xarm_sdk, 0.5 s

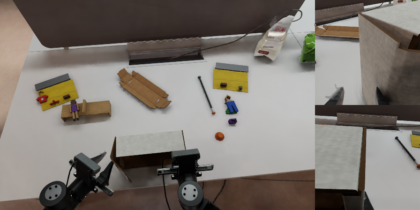R 374 -89 97, 98 2 -21, 2 -100 0, 8. L 355 152 96, 77 -60 -22, -61 -79 0, 35. Camera 164 0 748, 51 -3 -86, -6 -100 0
right.set_servo_cartesian([374.1, -89.2, 97.5, -179.2, -78.1, 0.7])
right.set_gripper_position(82)
left.set_servo_cartesian([355.2, 152.5, 95.9, -179.7, -77.5, -37.9])
left.set_gripper_position(337)

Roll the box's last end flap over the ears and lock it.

right.set_servo_cartesian([374.1, -89.2, 97.5, -179.5, -78.1, 0.9])
right.set_gripper_position(0)
left.set_servo_cartesian([354.6, 149.6, 97.1, -180.0, -77.7, -38.5])
left.set_gripper_position(340)
